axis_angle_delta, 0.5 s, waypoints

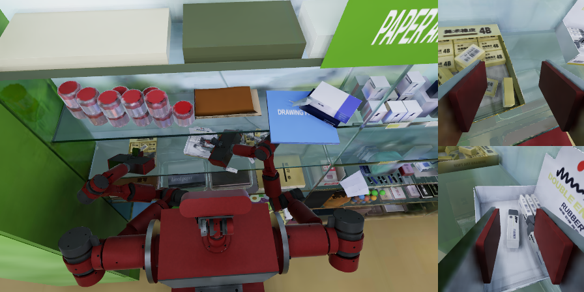R 466 19 69, 49 73 -48, 86 -50 12, 28. L 421 278 86, 72 -33 -62, -28 -94 17, 45. Camera -160 4 1051, 53 -3 -85, -6 -100 0

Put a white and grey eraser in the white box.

right position: -0.8 -1.0 1.7; rotation: 0.82 -0.57 0.00 3.4; gripper: 4.5
left position: 0.0 0.0 0.0
